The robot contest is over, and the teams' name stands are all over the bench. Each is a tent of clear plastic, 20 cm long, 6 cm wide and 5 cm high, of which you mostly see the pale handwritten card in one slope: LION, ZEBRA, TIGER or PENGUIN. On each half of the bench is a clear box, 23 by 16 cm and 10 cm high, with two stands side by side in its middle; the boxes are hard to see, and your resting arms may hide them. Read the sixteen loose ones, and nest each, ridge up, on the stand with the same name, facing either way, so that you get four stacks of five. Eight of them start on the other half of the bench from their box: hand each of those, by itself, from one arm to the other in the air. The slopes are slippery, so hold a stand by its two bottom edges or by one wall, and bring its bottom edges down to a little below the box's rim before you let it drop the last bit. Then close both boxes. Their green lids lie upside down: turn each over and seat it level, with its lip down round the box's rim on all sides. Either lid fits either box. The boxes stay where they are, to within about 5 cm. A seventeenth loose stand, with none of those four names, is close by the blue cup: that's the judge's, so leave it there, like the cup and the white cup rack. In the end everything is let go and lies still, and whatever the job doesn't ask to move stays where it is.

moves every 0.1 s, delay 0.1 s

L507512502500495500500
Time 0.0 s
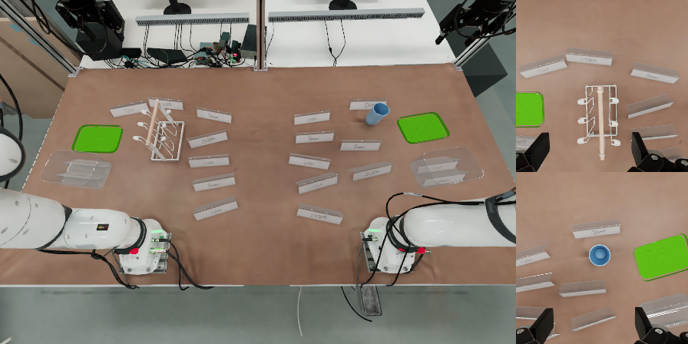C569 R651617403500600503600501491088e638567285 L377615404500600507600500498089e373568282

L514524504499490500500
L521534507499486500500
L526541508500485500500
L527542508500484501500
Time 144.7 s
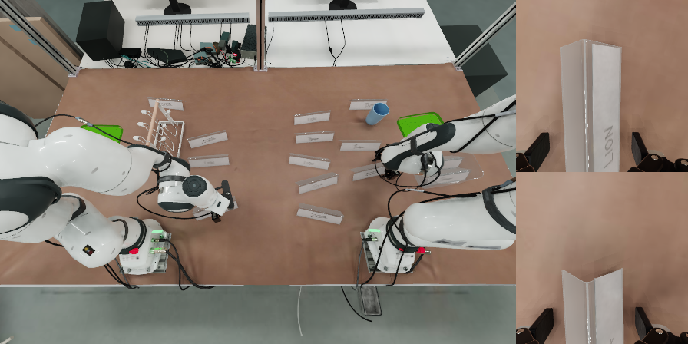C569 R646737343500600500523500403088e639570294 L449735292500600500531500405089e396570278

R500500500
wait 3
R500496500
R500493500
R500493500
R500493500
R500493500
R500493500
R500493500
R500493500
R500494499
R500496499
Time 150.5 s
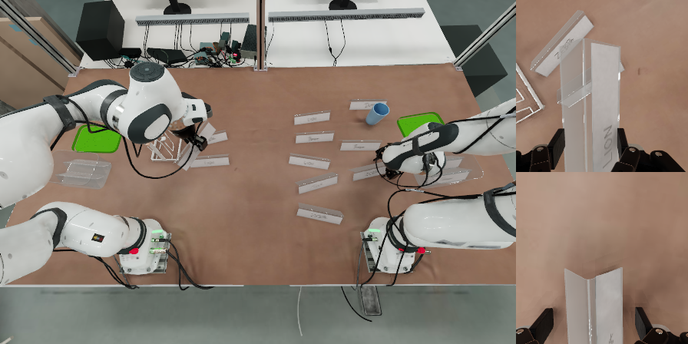C569 R646735343500600500523500403088e639569291 L436670341499600503588503453061e375567243

L484502546496485498490
L483502545496485498490
L479502544497485499490
L477502543497485499490
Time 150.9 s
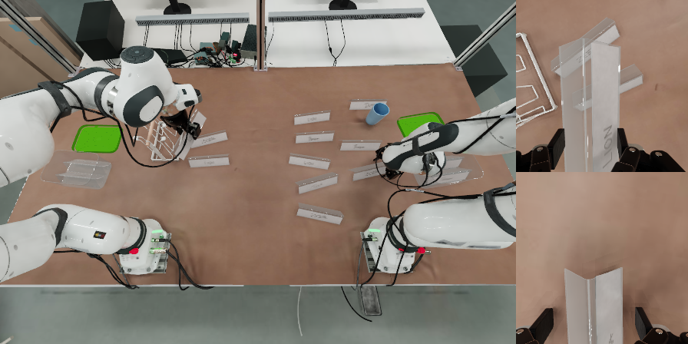C569 R646735343500600500523500403088e639569291 L428670352499600502594502467061e376566249

L476502541497486498490
L473502538497486498490
L470503536498485498490
L469503534498485499490
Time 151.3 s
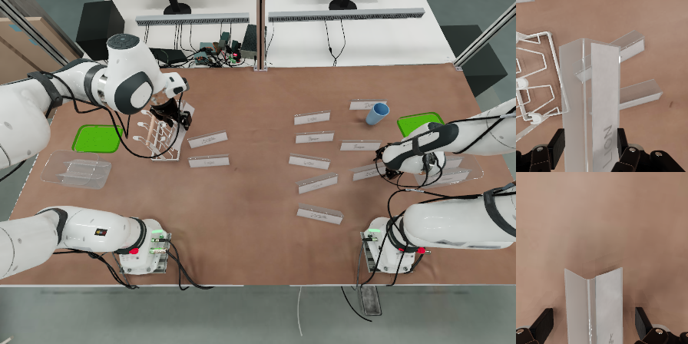C569 R646735343500600500523500403088e639569291 L418670361499600501598501481061e377565253

L467503533498486499490
L465503532498486499490
L465504530498486498490
L463504530498486498490
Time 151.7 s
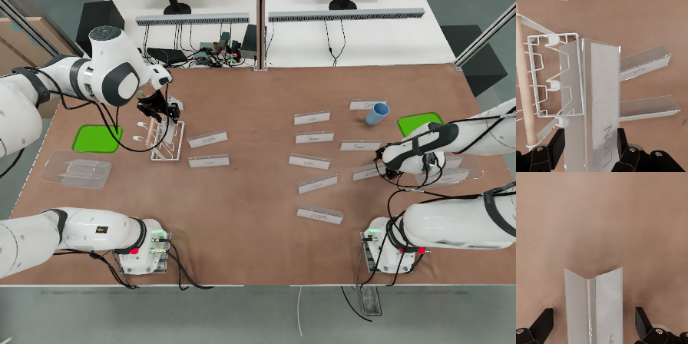C569 R646735343500600500523500403088e639569291 L405670367499600501600501496061e377565256

L462504530498486499490
L462504530498486499490
L462505529498486499490
L460506528498485499490
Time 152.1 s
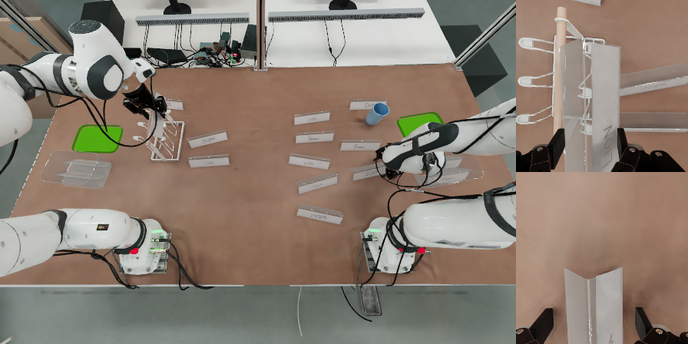C569 R646735343500600500523500403088e639569291 L392670372499600501599501510061e376565258

L460506528498486499490
L458506526498485499490
L457505525498485499490
L457506523498485499490
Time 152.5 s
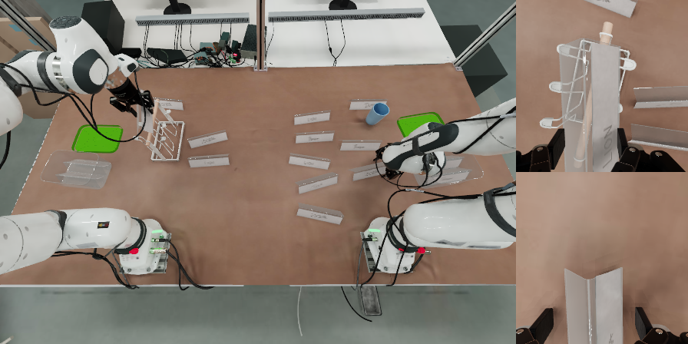C569 R646735343500600500523500403088e639569291 L379670376499600501597500525061e375565261

L456506520498485499490
L455506518498485499490
L455506517498485499490
L454506514498485499490
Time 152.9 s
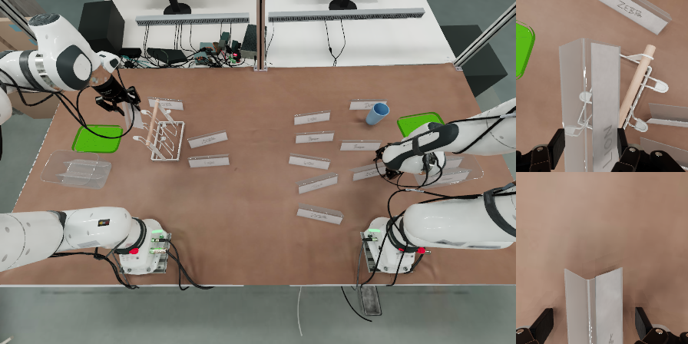C569 R646735343500600500523500403088e639569291 L365670378500600501592500540061e373565263

L453506512498485499490
L453506510498485499490
L452506507498485499490
L451506505498485500490
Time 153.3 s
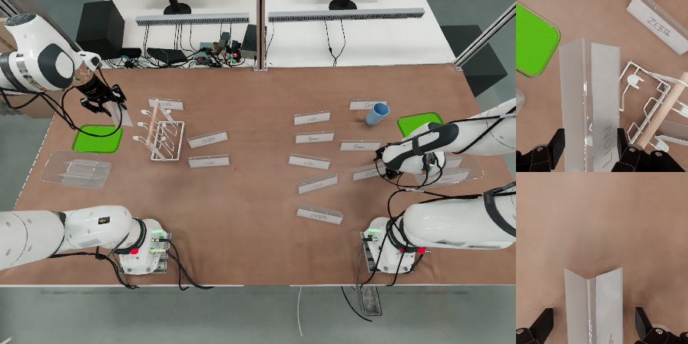C569 R646735343500600500523500403088e639569291 L352670378500600501585499553061e372565264

L452506504498485500490
L452507502498485500490
L452507500498485499490
L453507499498486499490
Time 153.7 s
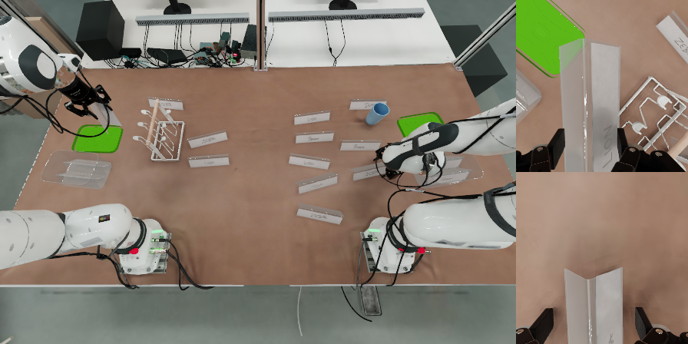C569 R646735343500600500523500403088e639569291 L338670375500600501576499565061e370565265

L452508496498485499490
L452509494498485500490
L453510493498485500490
L454513491498485500490
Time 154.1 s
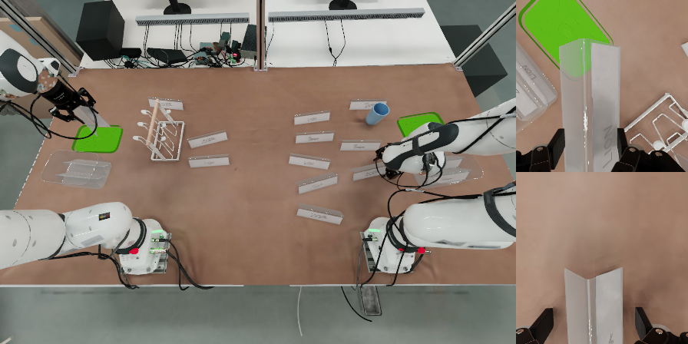C569 R646735343500600500523500403088e639569291 L325670370501600501565499576061e369565264

L455516489498485500490
L456518488498485500490
L457523486498485500490
L458527484499485500490
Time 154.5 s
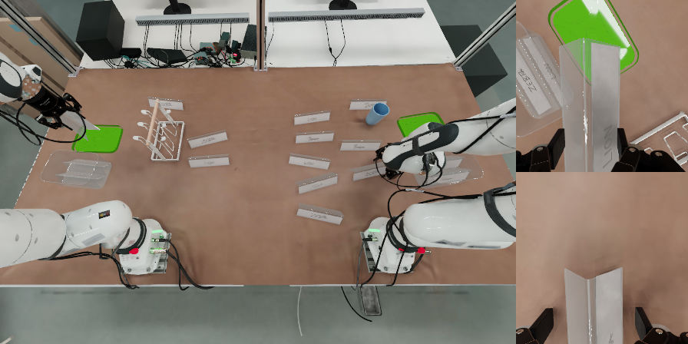C569 R646735343500600500523500403088e639569291 L313672364501600500553499585061e367565264

L460529482499486500490
L462531480499486501490
L464532479499485501490
L465532479499486501490
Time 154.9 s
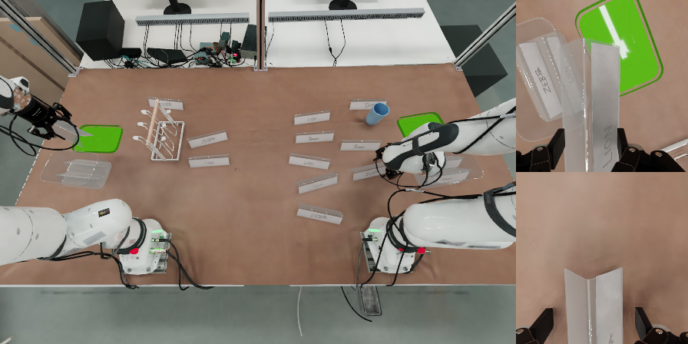C569 R646735343500600500523500403088e639569291 L302678356501600500540499592061e365565265

L465532478499486500490
L464532477499486500490
L465531479499486501490
L473525486499489501490
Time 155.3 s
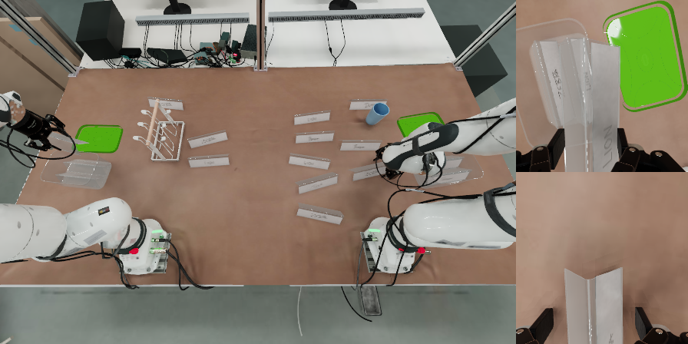C569 R646735343500600500523500403088e639569291 L294685348502600500527499596061e364566266

L477523489499491501490
L479520492499492500490
L479519492499493500490
L480518493499493500490
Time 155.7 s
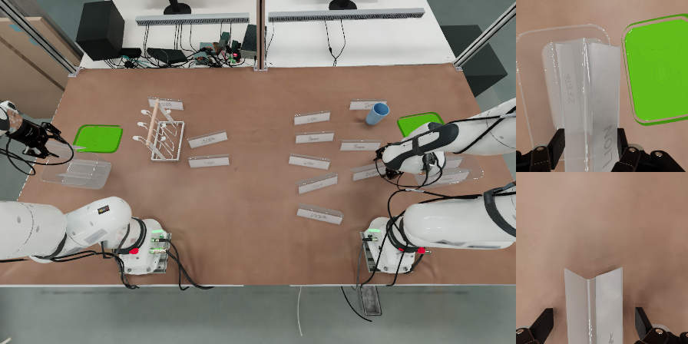C569 R646735343500600500523500403088e639569291 L288689343501600500518500598061e362566267

L482517495500494500490
L484516497500494501490
L486516497500495500490
L487515498500495500490
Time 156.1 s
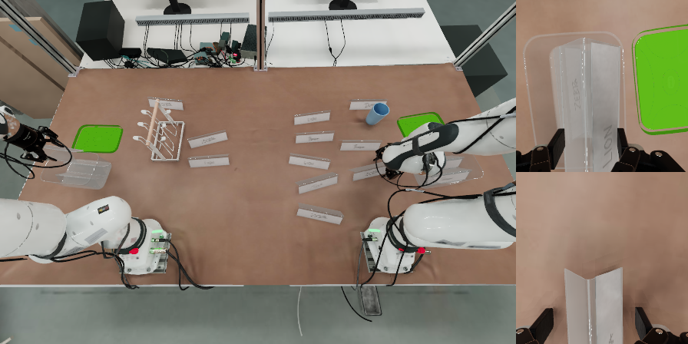C569 R646735343500600500523500403088e639569291 L285691340501600500514500599061e361566268

L486515497500495500490
L486515498500495500490
L488513500500496500490
L491512502
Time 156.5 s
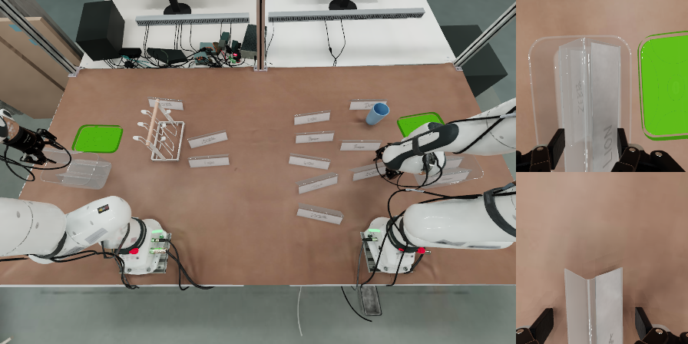C569 R646735343500600500523500403088e639569291 L283692338501600500511500599061e360566268

L492511503
L493510504
L493510504
L494509504
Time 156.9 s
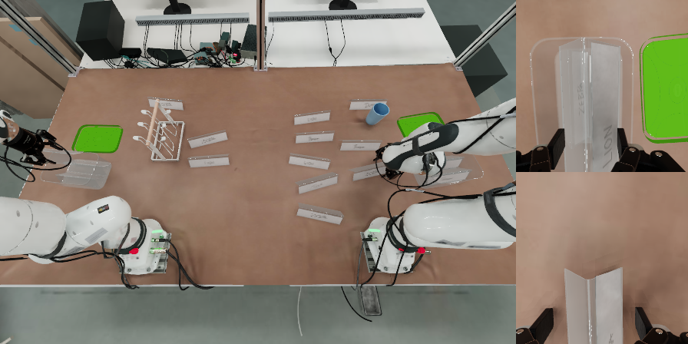C569 R646735343500600500523500403088e639569291 L283693338500600500510500600061e360566269

L495506504
L497503505
L498499505
L499497504
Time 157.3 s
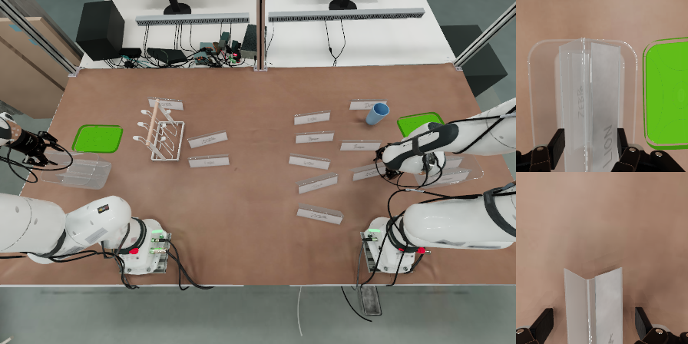C569 R646735343500600500523500403088e639569291 L281696338501600499508501600061e358567271

L501497503
L502498501
L502499500
L502499499
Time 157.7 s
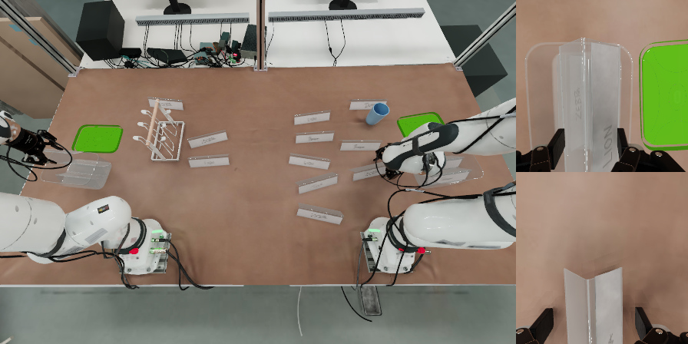C569 R646735343500600500523500403088e639569291 L281695339500600500508500600061e358567272

L502499498
L502499498
L502499498
L502499499
hold
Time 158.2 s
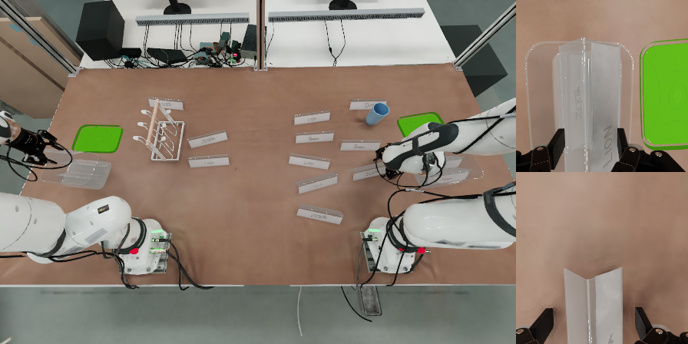C569 R646735343500600500523500403088e639569291 L281696339501600500508500600061e358567272

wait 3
L501510498
L502522497500501499490
L502534497
L501542498
L499537499
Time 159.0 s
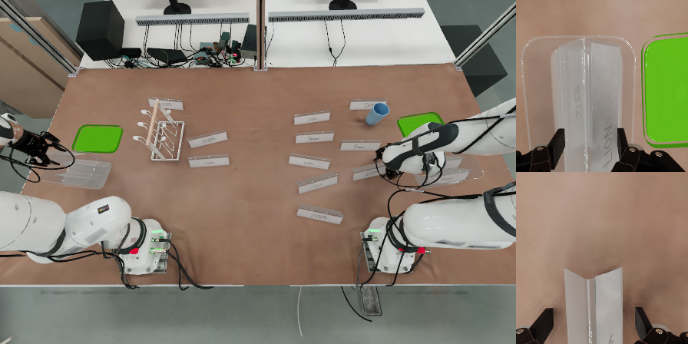C569 R646735343500600500523500403088e639569291 L282699338503600500509500600061e357568274

L498534500
L498529501
L498525502
L499522501
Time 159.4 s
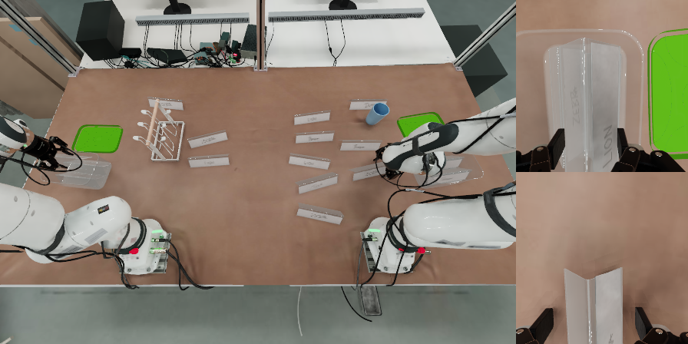C569 R646735343500600500523500403088e639569291 L282708338503600499509501600061e354569279

L499517501
L499516501
L500515502
L500516502
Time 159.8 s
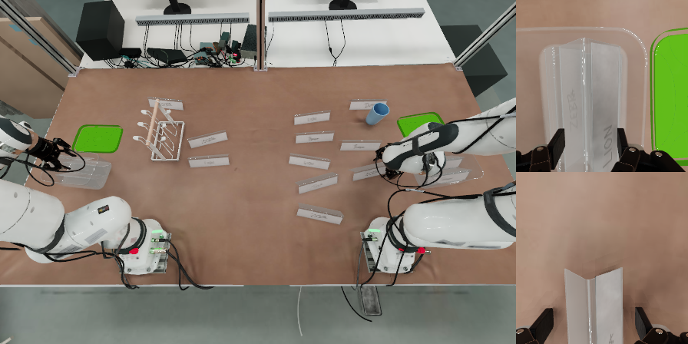C569 R646735343500600500523500403088e639569291 L282711338503600499509501600061e353570282

L500517502
L500518502
L500515502
L500512501
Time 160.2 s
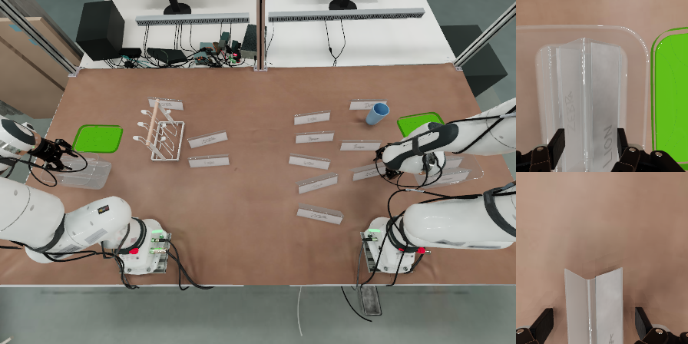C569 R646735343500600500523500403088e639569291 L282714339503600499509501600061e352571283

L500509501
L500508502
L500507502
L500507502
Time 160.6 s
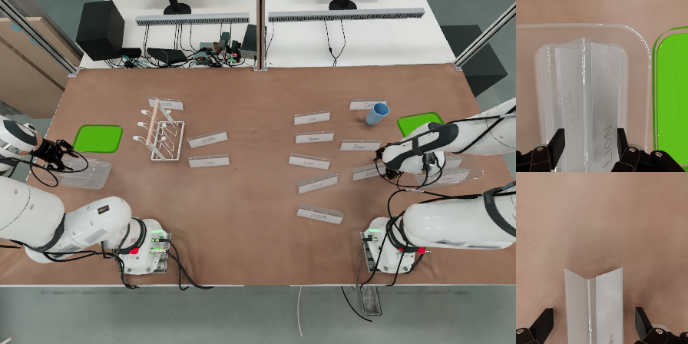C569 R646735343500600500523500403088e639569291 L282714339503600499509501600061e351571284

L501507501
L501506499
L501503498
hold
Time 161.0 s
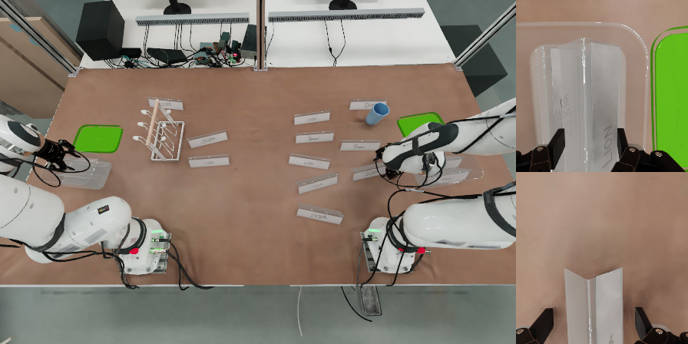C569 R646735343500600500523500403088e639569291 L282716339502600499510501600061e351572285

hold
L499498499
L499498499
L500498499
hold
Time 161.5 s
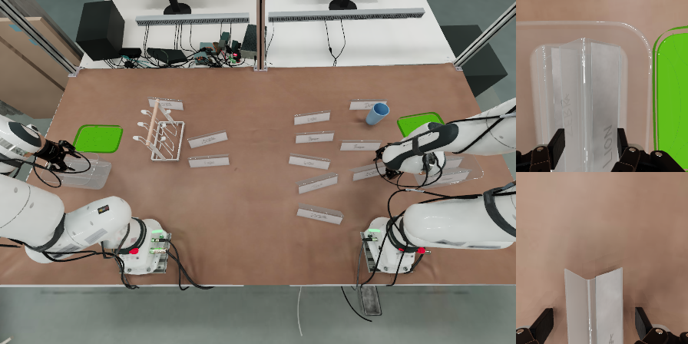C569 R646735343500600500523500403088e639569291 L282717339502600499509501600061e351572285

L500498500
L501498500
L500498500
L500498500
L500498500
L500498500
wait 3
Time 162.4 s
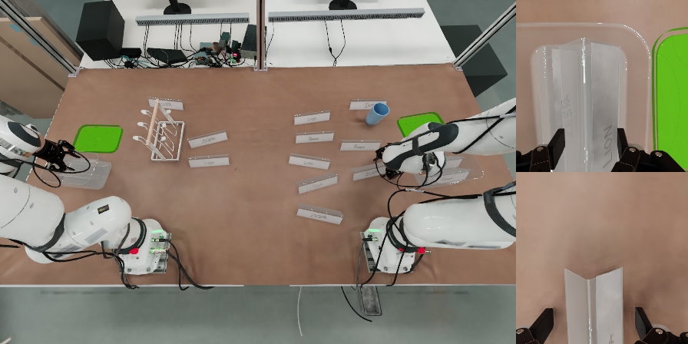C569 R646735343500600500523500403088e639569291 L282716339502600500509500600061e351572285

hold
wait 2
R500500500500500500460 L501500499500500500514
R500500500500500500460 L501500499500500500510
R500500500500500500460 L501500499500500500510
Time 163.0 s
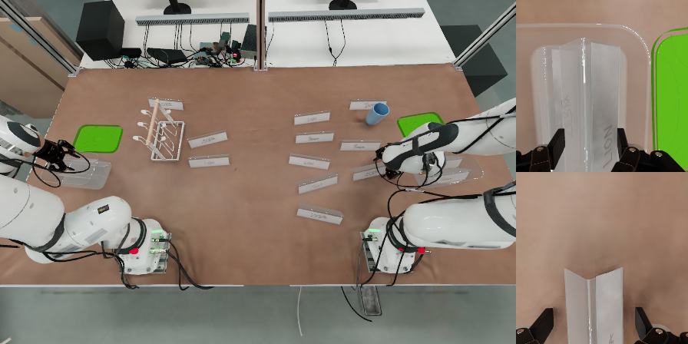C569 R646735343500600500523500403081e639569291 L282716339502600500509500600062e351572285

R500500500500500500460 L501500500500500500506
R500501498499500500460
R500501498499500500460
R500501498499500500460
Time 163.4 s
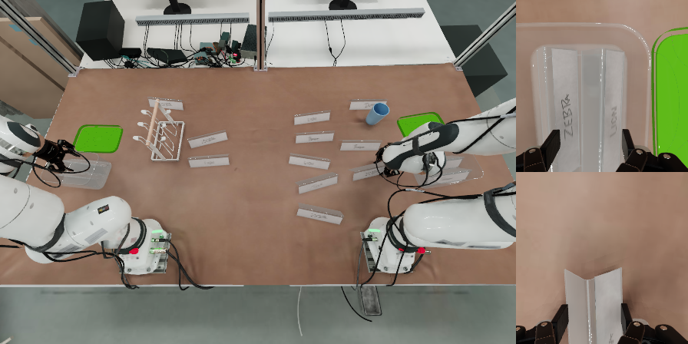C569 R646734343500600501523501403061e639569291 L282716339502600500509500600070e351572285

R500501498
R500501498
R500501498
R500501498
R500501498
R500501498
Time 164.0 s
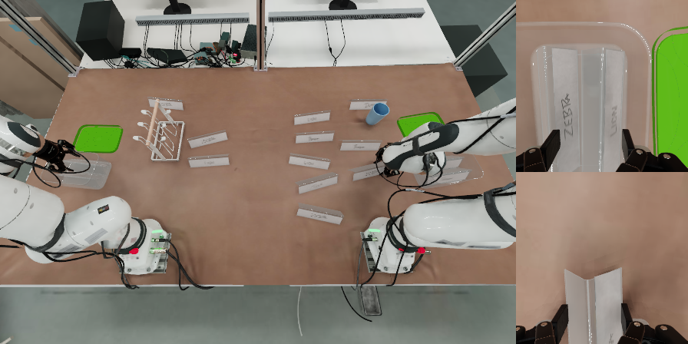C569 R646735343500600501523501403061e639569291 L282716339502600500509500600070e351572285

R500501498
R500501498 L502485501
R500501498 L503470502
R500501498 L505458502
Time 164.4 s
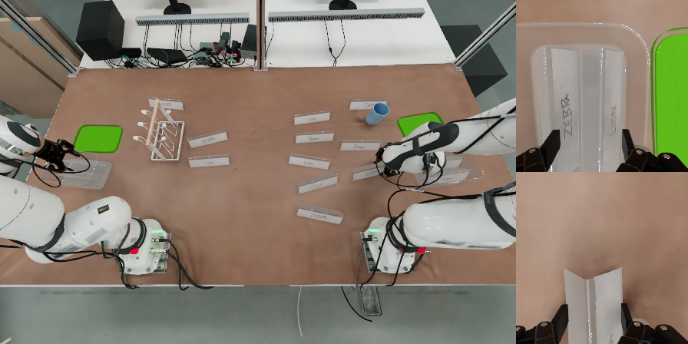C569 R646734343500600500523500403061e639569291 L282715339502600500509500600070e352571284

R500488498 L513445507499499499500
R500475498 L520437511498498498500
R499454498 L527434516498497498500
R499435501 L531435520497497499500
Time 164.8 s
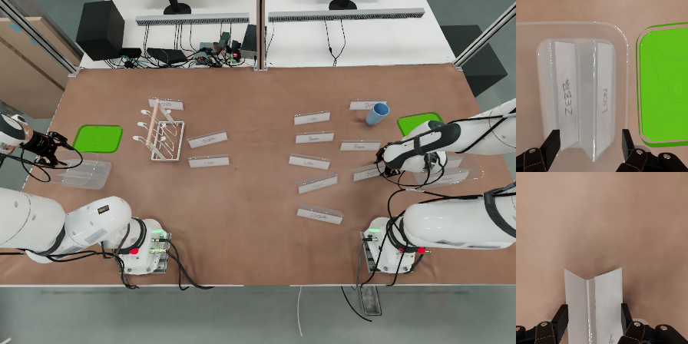C569 R647734342500600497523497403061e639568288 L287700342505600502509498600070e357568274

R496425505505501500490 L533449520497497499500
R494424506506501500490 L534463520497497499500
R492430503506501499490 L533475518496497500500
R485440504506501499490 L534485518496496500500
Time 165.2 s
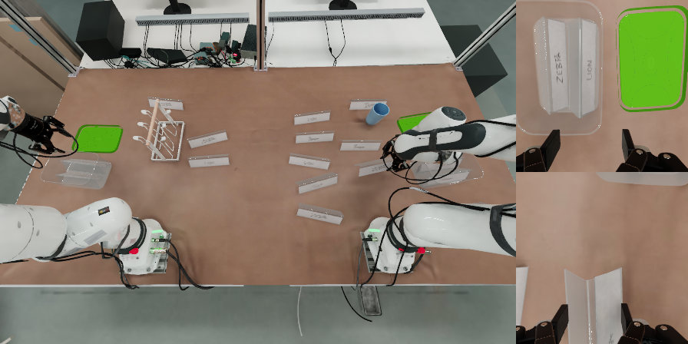C569 R647718343499600495522495403061e637565270 L298684349508600503508497600070e364566265

R478447506506501499490 L536491519496496500500
R472451508505501499490 L538494520496496499500
R464459511504501500490 L540495520497497499500
R458464514504501500490 L542494520498496498500
